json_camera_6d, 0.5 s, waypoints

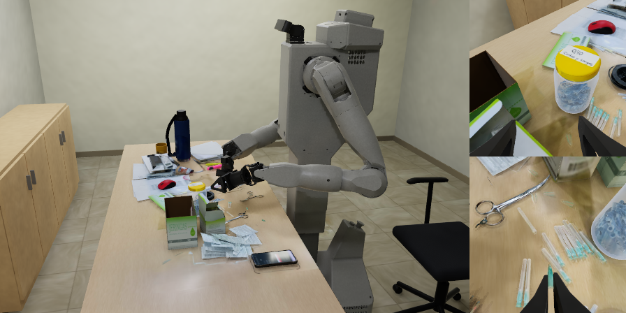R -48 159 1979, -9 86 -50, -99 -13 -4, 5. L -76 119 1754, -80 27 53, 49 -22 84, 55. Camera 904, 0 -94 -34
{"right": {"position": [-0.048, 0.159, 1.979], "rotation": [0.098, -0.490, -0.866, -0.991, -0.126, -0.041], "gripper": 0.005}, "left": {"position": [-0.076, 0.119, 1.754], "rotation": [-0.345, -0.937, -0.047, 0.487, -0.222, 0.845], "gripper": 0.055}}

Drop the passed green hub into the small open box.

{"right": {"position": [-0.021, 0.152, 1.963], "rotation": [0.071, -0.702, -0.709, -0.923, -0.315, 0.219], "gripper": 0.000}, "left": {"position": [-0.085, 0.114, 1.773], "rotation": [-0.183, -0.966, 0.183, 0.841, -0.058, 0.538], "gripper": 0.025}}
